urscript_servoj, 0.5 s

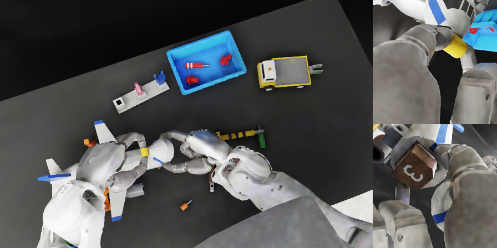R joints 10 -15 52 85 -114 -11 8, 377 75 89, 12 93 -34, -99 14 3, 42, tips -46 -73 198, -42 -124 197, -19 -80 96, 0 -82 92, 20 -87 81. L joints 7 -45 75 114 -114 27 1, 384 116 184, -4 -64 -77, 100 -6 0, 14, tips -39 89 192, -39 113 195, -17 78 100, 1 80 93, 21 83 84. Camera 256 60 998, 19 -7 -98, -35 -94 0
servoj([0.1791, -0.2606, 0.9075, 1.4831, -1.9911, -0.1931, 0.1479]) # right
rq_move(142) # right
set_thumb([-0.046, -0.073, 0.198]) # right
set_index([-0.042, -0.124, 0.197]) # right
set_middle([-0.019, -0.080, 0.096]) # right
set_ring([0.000, -0.082, 0.092]) # right
set_little([0.020, -0.087, 0.081]) # right
servoj([0.1296, -0.7813, 1.3093, 1.9940, -1.9863, 0.4690, 0.0149]) # left
rq_move(217) # left
set_thumb([-0.039, 0.089, 0.192]) # left
set_index([-0.039, 0.113, 0.195]) # left
set_middle([-0.017, 0.078, 0.100]) # left
set_ring([0.001, 0.080, 0.093]) # left
set_little([0.021, 0.083, 0.084]) # left

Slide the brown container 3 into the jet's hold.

servoj([0.1722, -0.2731, 0.9121, 1.5006, -1.9863, -0.1875, 0.1437]) # right
rq_move(129) # right
set_thumb([-0.046, -0.072, 0.198]) # right
set_little([0.020, -0.088, 0.081]) # right
rq_move(231) # left
set_index([-0.039, 0.112, 0.195]) # left
